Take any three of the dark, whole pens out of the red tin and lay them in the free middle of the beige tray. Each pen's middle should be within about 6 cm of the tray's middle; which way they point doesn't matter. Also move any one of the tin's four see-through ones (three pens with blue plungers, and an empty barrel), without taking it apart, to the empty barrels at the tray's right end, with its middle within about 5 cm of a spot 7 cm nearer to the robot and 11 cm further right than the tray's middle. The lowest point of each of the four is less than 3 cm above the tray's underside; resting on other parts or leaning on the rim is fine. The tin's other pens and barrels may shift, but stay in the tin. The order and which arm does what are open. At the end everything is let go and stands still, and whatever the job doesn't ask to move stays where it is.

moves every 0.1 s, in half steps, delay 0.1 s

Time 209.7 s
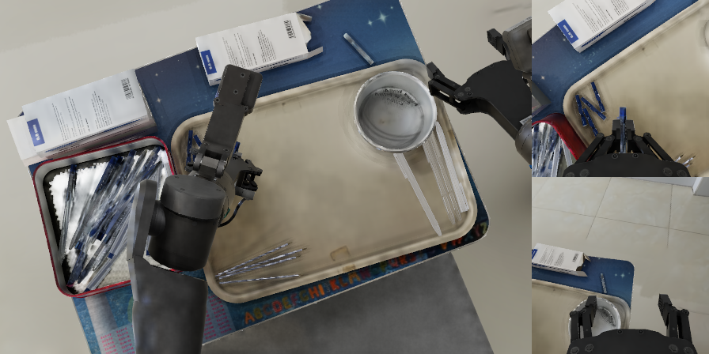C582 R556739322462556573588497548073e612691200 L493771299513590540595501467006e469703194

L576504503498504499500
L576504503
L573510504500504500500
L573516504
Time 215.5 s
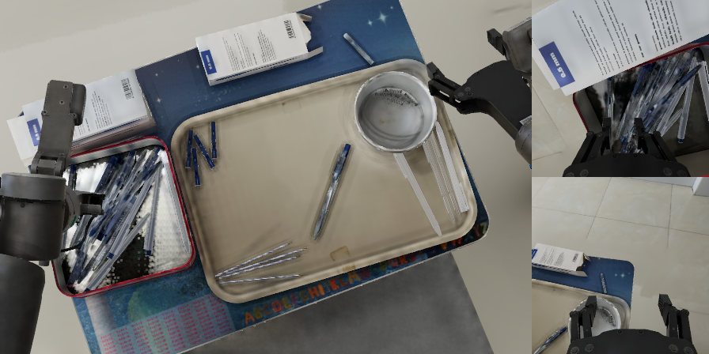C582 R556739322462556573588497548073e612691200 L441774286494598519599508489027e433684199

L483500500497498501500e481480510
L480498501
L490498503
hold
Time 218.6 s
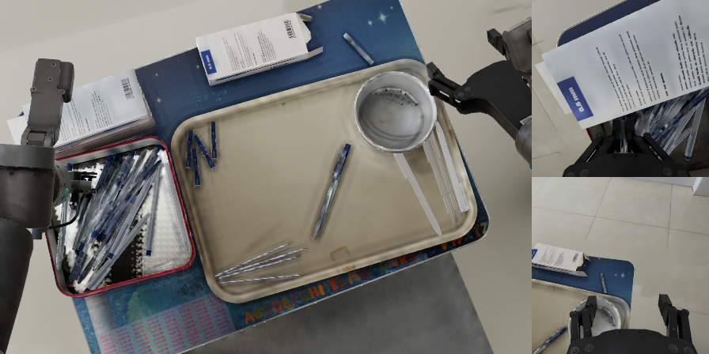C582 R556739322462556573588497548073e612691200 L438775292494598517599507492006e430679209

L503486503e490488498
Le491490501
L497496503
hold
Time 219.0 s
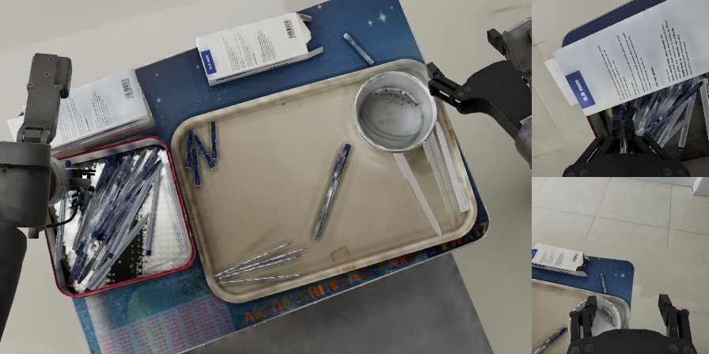C582 R556739322462556573588497548073e612691200 L439771292495598517599507492006e428678208

hold
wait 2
L529500502501504498500
L557502506501508498500
L576502507499510497500
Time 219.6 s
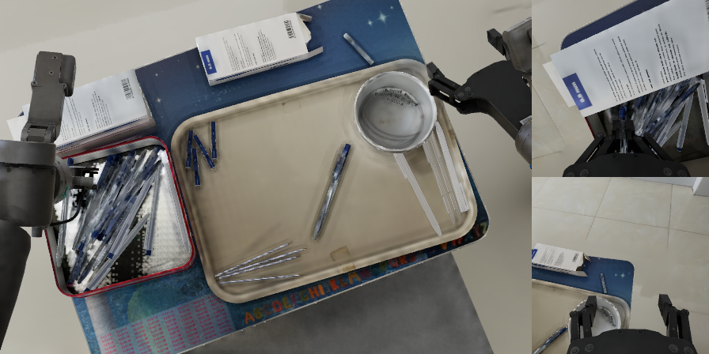C582 R556739322462556573588497548073e612691200 L441771293495598518599507491006e429678208

L574502508499508497500
L573502510500508496500e511502523
L574502508500508496500e507496526
L567498510500510500500
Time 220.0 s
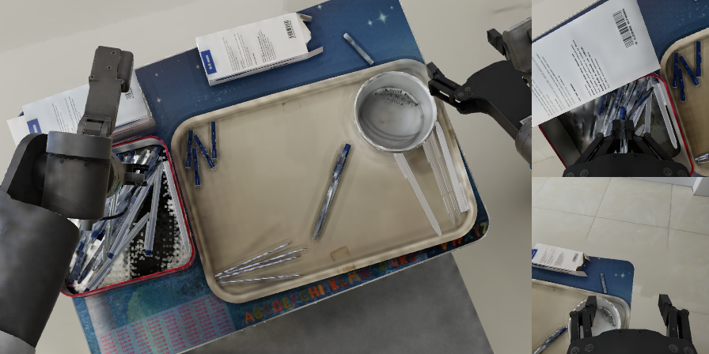C582 R556739322462556573588497548073e612691200 L457771294498598517599505485006e433681212

L570500511501510498500
L573502510501508498500
L573502506499508497500e517502530
L575502505499508497500e515496535
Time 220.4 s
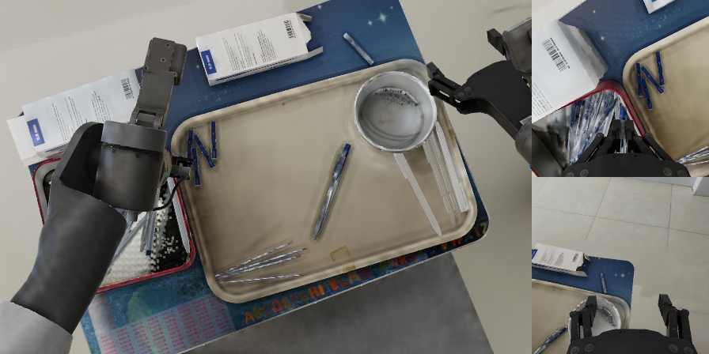C582 R556739322462556573588497548073e612691200 L471771297500598518598504479006e437683217

L564500511500510500500
L567502510501510498500
L567502508499508497500
L567502508498508499500e527498538
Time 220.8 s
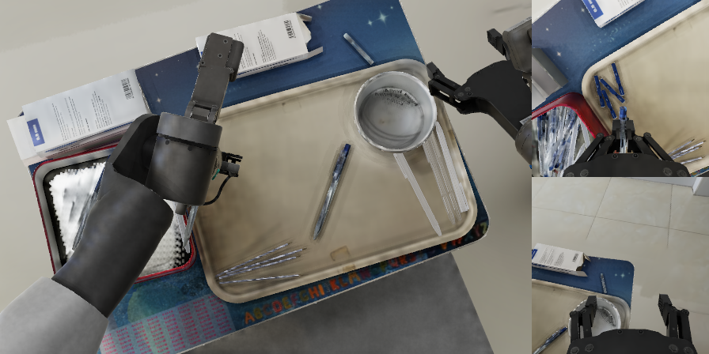C582 R556739322462556573588497548073e612691200 L485771298503598518596502473006e442683223

L570502507498508499500e526492540
L564502511500508500500
L567504510501508498500
L565510509501508498500
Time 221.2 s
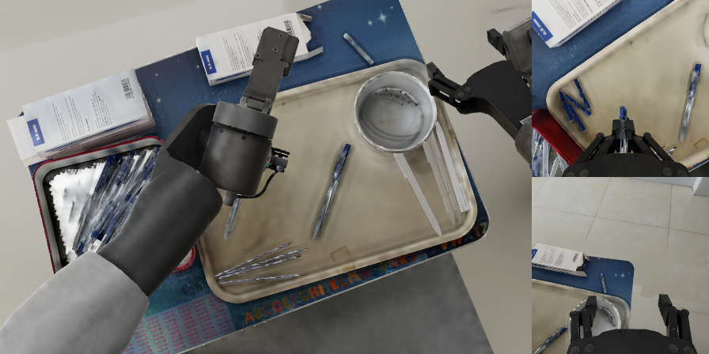C582 R556739322462556573588497548073e612691200 L499772300505599516595501468006e448683230

L565516509500508500500e537492539
L561526508e541492539
L554532510
L551542506
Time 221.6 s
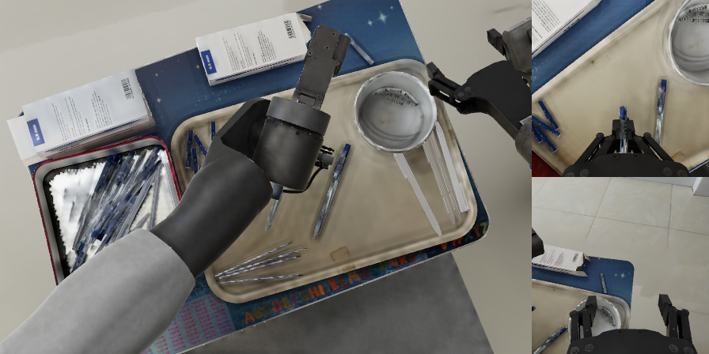C582 R556739322462556573588497548073e612691200 L511775301506598516593500464006e456683236

L550546504
L528532500
L511528498
L504534500
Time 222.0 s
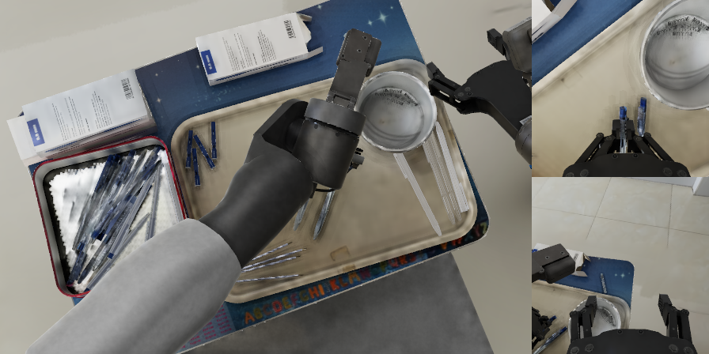C582 R556739322462556573588497548073e612691200 L521782303506598517593500464006e466685239

L503530497e514496509
L499520497e508494507
L495510502500502500514
L497506501500500500511
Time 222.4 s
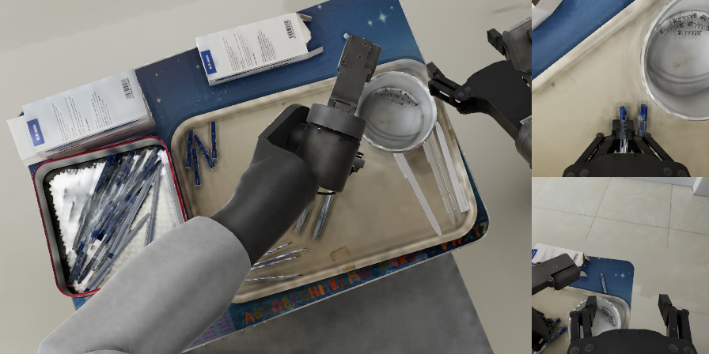C582 R556739322462556573588497548073e612691200 L522787302507598516593500464008e469684240

L497500503500500500507
L497494501
L497472501
L499452502
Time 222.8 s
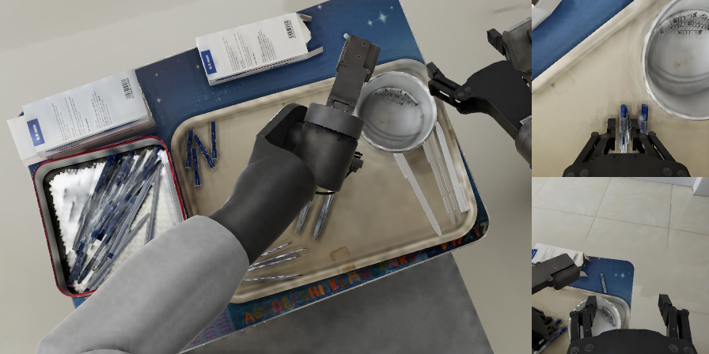C582 R556739322462556573588497548073e612691200 L521787302507599516593500464017e468684240

L502464505
L502488505
hold
hold
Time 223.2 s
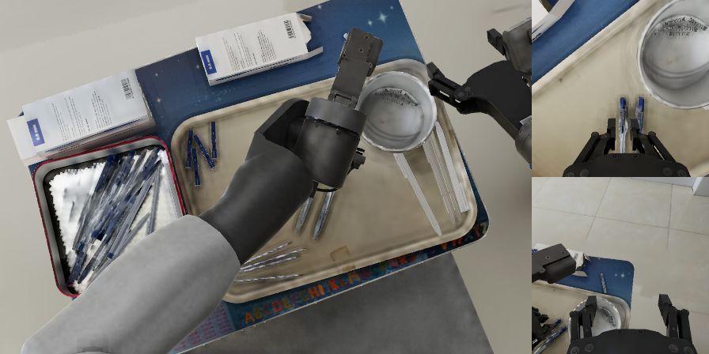C582 R556739322462556573588497548073e612691200 L521781302507598516593499463017e464683240

L474486495502504501500
L454472487503508499500
L439470486503508499500
L442470485503510499500
L440476484504510500500
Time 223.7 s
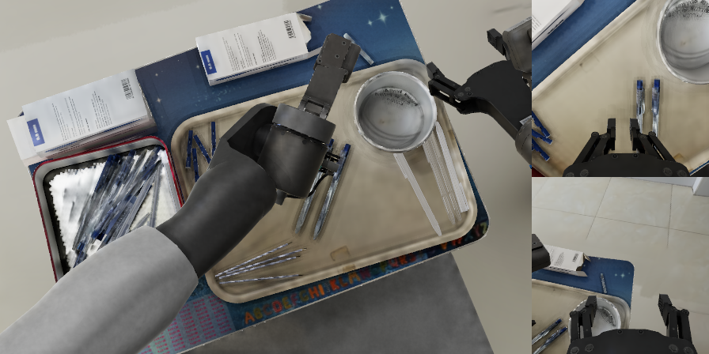C582 R556739322462556573588497548073e612691200 L512777300508598517591499459017e454681237

L438482483504510500500
L436490483503510499500e437462485
L434494482503510499500e442460485
L432498483504510500500
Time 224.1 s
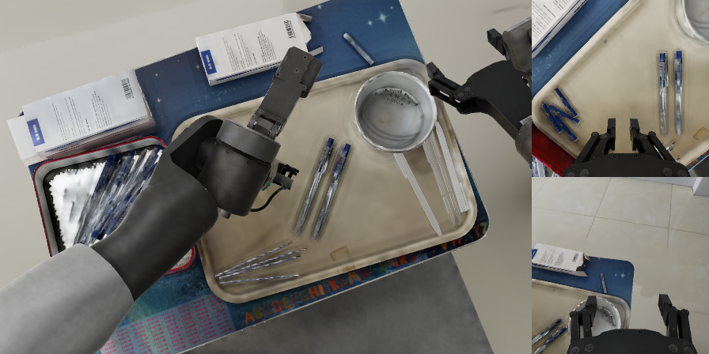C582 R556739322462556573588497548073e612691200 L500774296511598518588499452017e441676233

L434500482503510499500
L433500479503510499500
L432500483503510499500
L432502481503510499500
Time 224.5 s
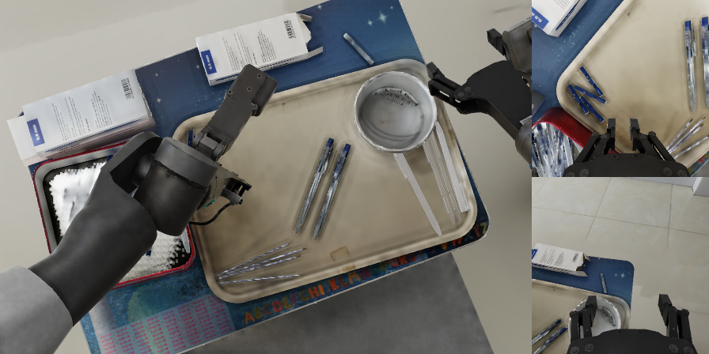C582 R556739322462556573588497548073e612691200 L487773293514597520584499446017e431669228

L434500482503508499500
L433500479502508501500
L434500482502510501500
L435502480503510499500
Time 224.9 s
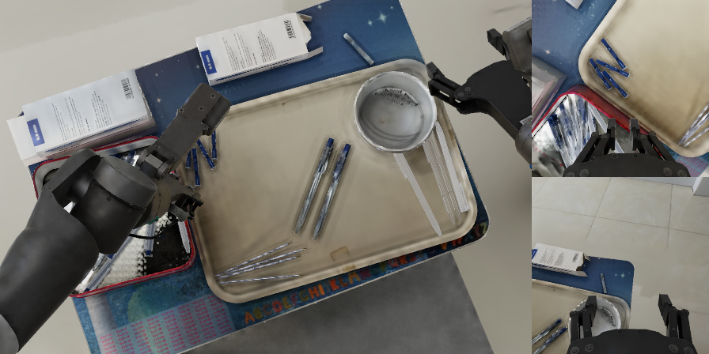C582 R556739322462556573588497548073e612691200 L473774289516596521580500440017e424663222

L432502481503508499500e475484463
L456502488e486494475
L465502491501502498500
L464500489501506498500
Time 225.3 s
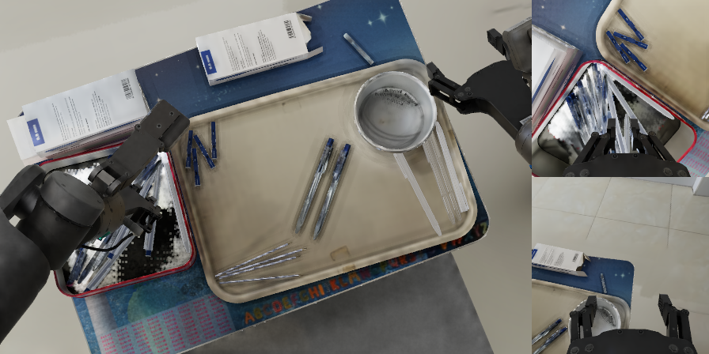C582 R556739322462556573588497548073e612691200 L463774286518596521576500435017e420659217

L452502486502504501500
L472502494
L477502493500502500500
L479500494
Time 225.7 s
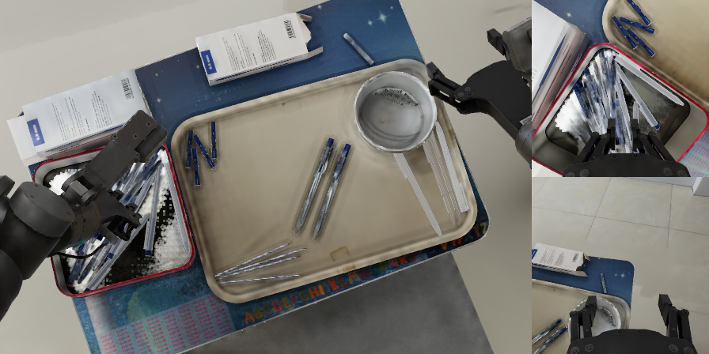C582 R556739322462556573588497548073e612691200 L457774284520596522574500433017e418657215

L474502495500502500500
L481502495
L482502496499502502500
L484500496
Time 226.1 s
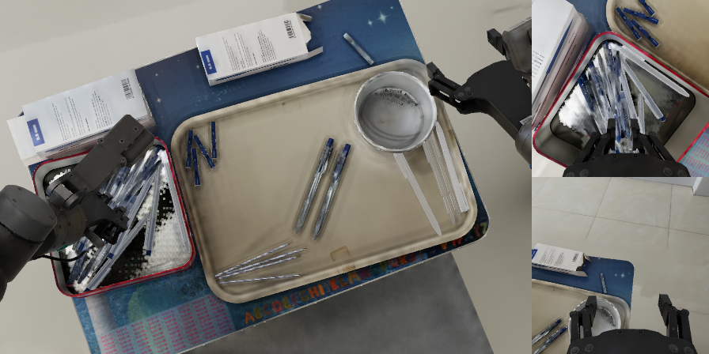C582 R556739322462556573588497548073e612691200 L453774283521596521573499432017e418656214

L484500496502502501500
L484500496
L489502496
L494502498
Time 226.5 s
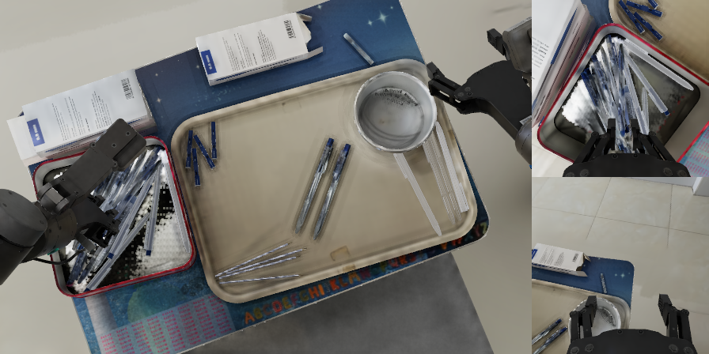C582 R556739322462556573588497548073e612691200 L451774283520595522572500431017e417655213

L496500499
L496500499
hold
hold
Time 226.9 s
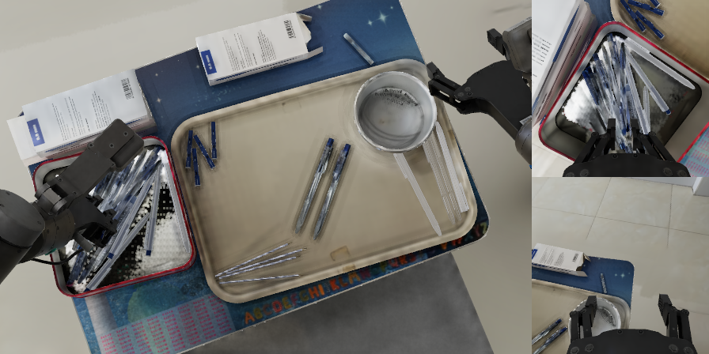C582 R556739322462556573588497548073e612691200 L450774282520595522572500431017e417656213

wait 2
L505526504493496506500
L512552507487490512500
L518552504492494505500
L511540504
L500530500
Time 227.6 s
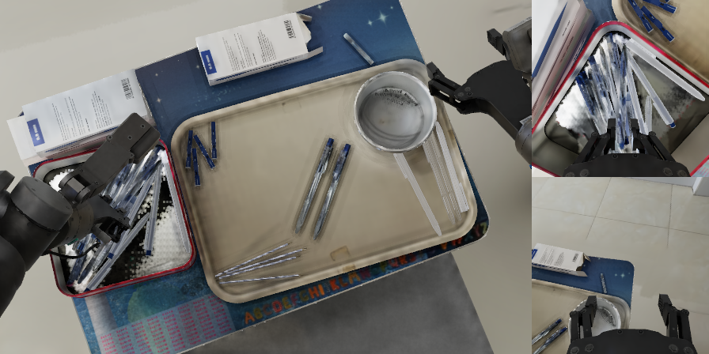C582 R556739322462556573588497548073e612691200 L452782284515597518575500434017e421660218

L504522500
L503514499
L503510499
L502510494497500501494
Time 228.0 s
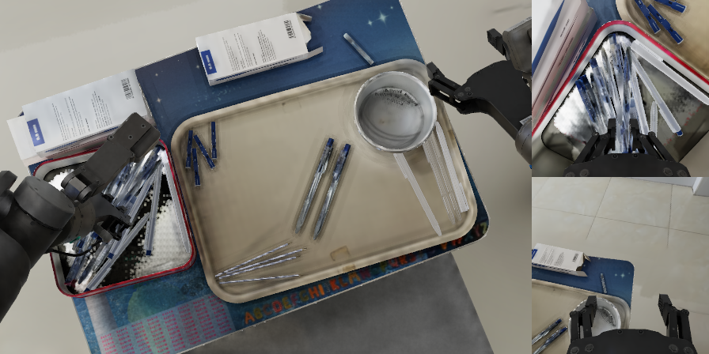C582 R556739322462556573588497548073e612691200 L452785285515597518575500434016e423663220

L501510492497500501494
L502510488498500499493
L504508489498500499494
L502498488497500501495
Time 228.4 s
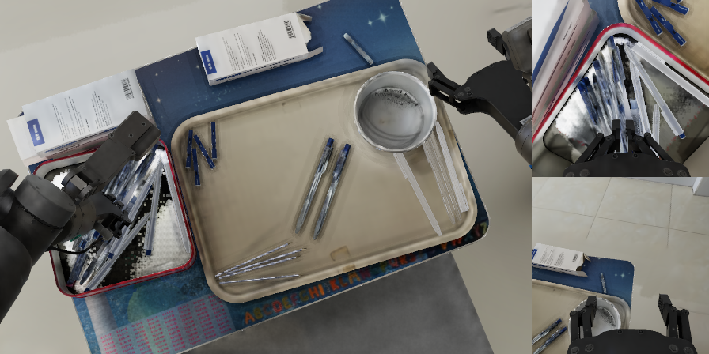C582 R556739322462556573588497548073e612691200 L452786285515597518575501434005e423663220

L501486492
L501462496
L504442501
L502432505501500498504
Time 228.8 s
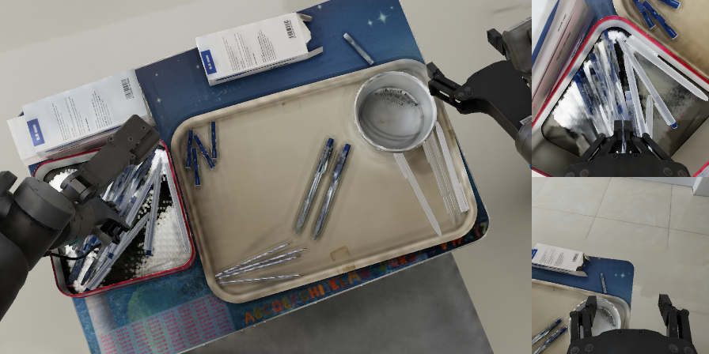C582 R556739322462556573588497548073e612691200 L452781283514598516575500434003e421660218

L504432506
L502458505e489490479
L505484504e498504489
L507500498
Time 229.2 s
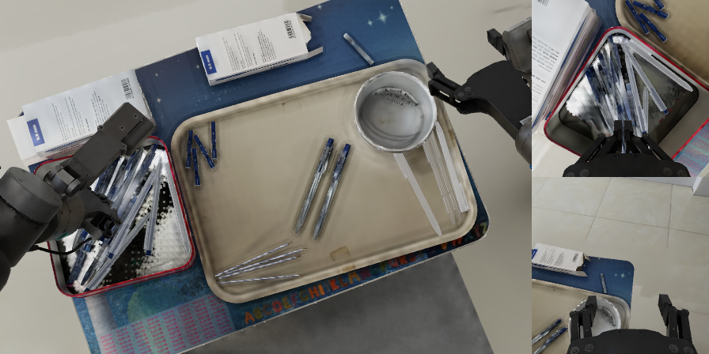C582 R556739322462556573588497548073e612691200 L451771284514597517575500434002e418656215

L505500498500500500504
hold
hold
hold
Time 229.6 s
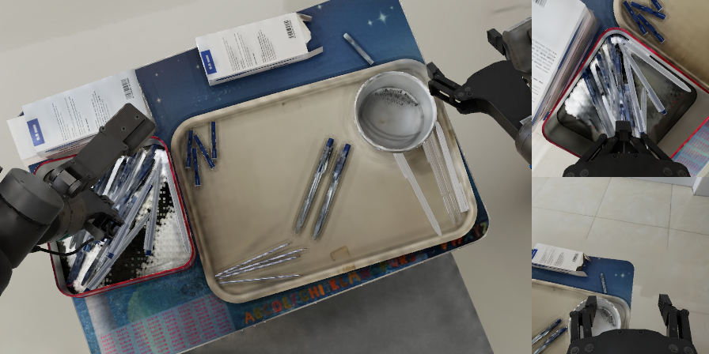C582 R556739322462556573588497548073e612691200 L452771284515597517575500434000e418656214

hold
hold
L485514507504486506515
L469528514508472514515
L465536513507468515512
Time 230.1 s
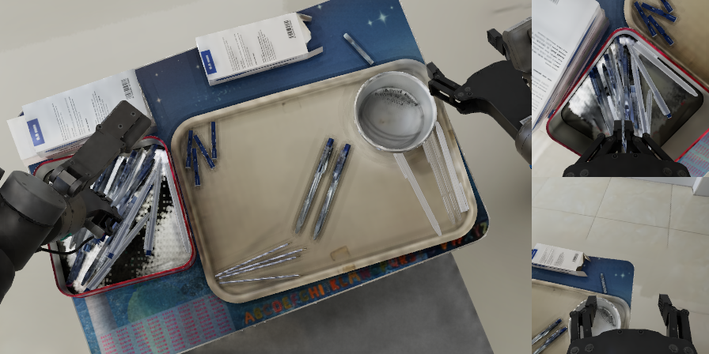C582 R556739322462556573588497548073e612691200 L450772285510597520580505440008e418658214

L468536512507468515500
L465536513507468515500
L468536512507468515500
L483534506503480510500
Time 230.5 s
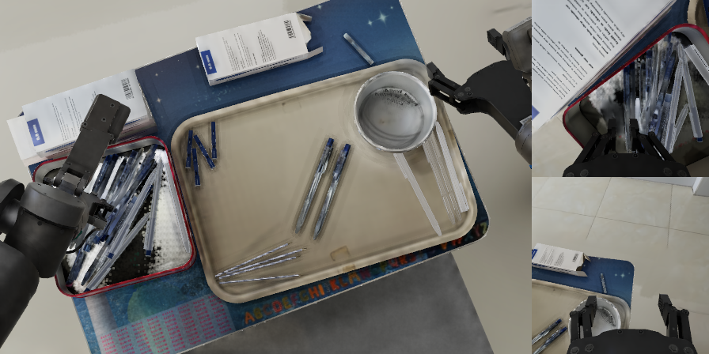C582 R556739322462556573588497548073e612691200 L442779288492596527590518461015e421665213

L498534499
L499526502
L498520499
L501512498e506512496
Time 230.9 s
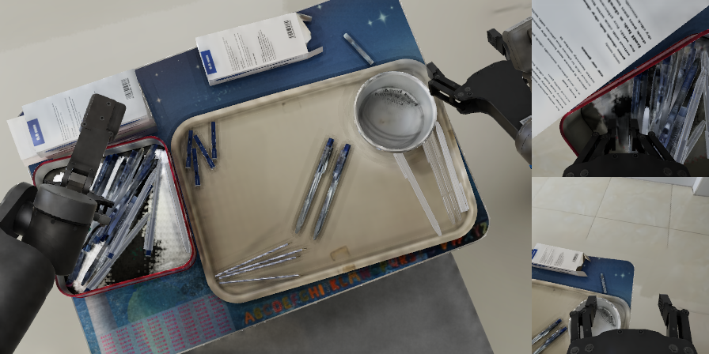C582 R556739322462556573588497548073e612691200 L441785289488596527592520467015e425669214

L501508498e505510493
L498504499
L493504502
L489502502
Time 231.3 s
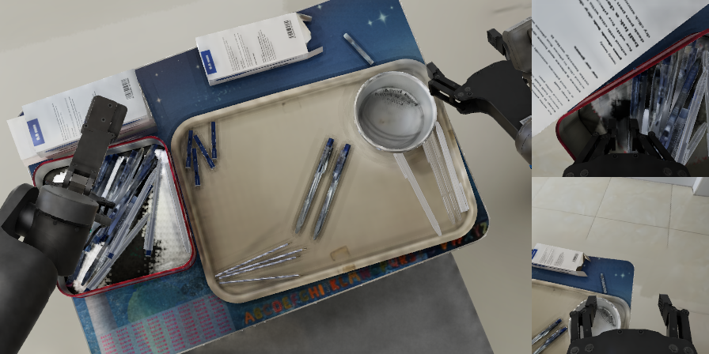C582 R556739322462556573588497548073e612691200 L441786289488596527592520467015e425671214

L483502504
L481502506
L476502506
L484496503
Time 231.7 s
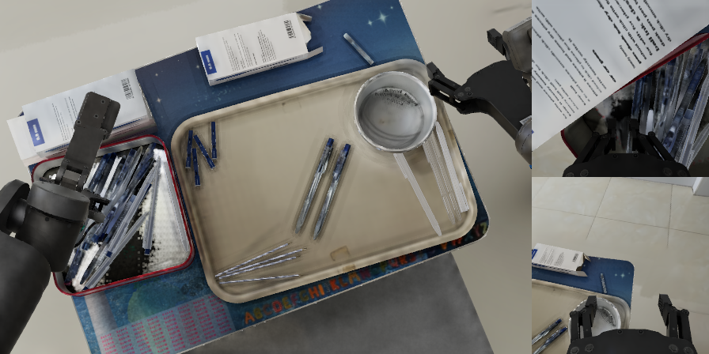C582 R556739322462556573588497548073e612691200 L439786290489596527592520467015e425670214

L490490498
L503472497
L514454497
L517442500
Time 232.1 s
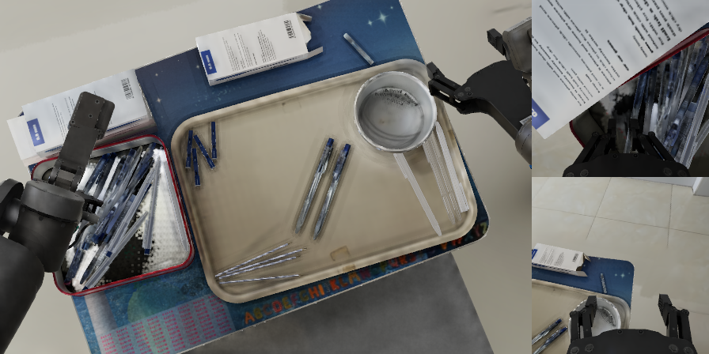C582 R556739322462556573588497548073e612691200 L438782289488596526592520467015e424669213

L515438499
L509462503
L502486505
hold
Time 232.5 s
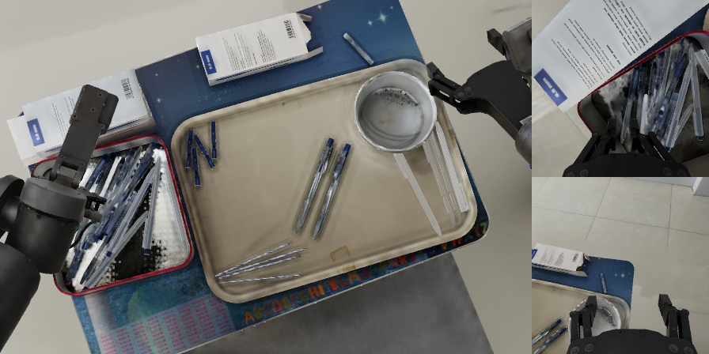C582 R556739322462556573588497548073e612691200 L440774289488596526592520467015e421665211

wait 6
L496518492488508498500
L492536482475516497500
L481542482470518500500
L480542484468518499500
